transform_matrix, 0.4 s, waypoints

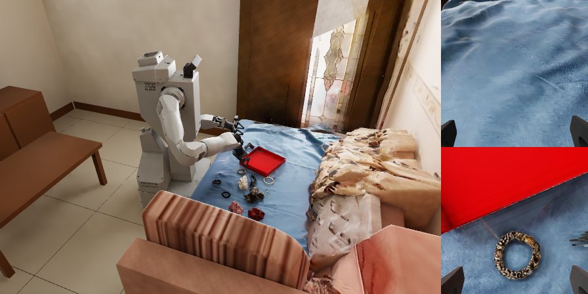R 482 -187 92, 27 19 -94, 58 -82 0, 85. L 445 244 73, 94 0 -34, -1 -100 -2, 89. Base. Camera 553 -1786 1302, -12 82 -56, 99 14 0
right matrix: 0.772 0.576 0.268 0.482 0.544 -0.818 0.188 -0.187 0.327 0.000 -0.945 0.092; gripper: 0.085
left matrix: 0.336 -0.008 0.942 0.445 -0.026 -1.000 0.000 0.244 0.942 -0.024 -0.336 0.073; gripper: 0.089
base: 0.000 0.000 0.000

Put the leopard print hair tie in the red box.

right matrix: 0.793 0.542 0.279 0.467 0.513 -0.841 0.173 -0.199 0.329 0.006 -0.944 0.091; gripper: 0.086
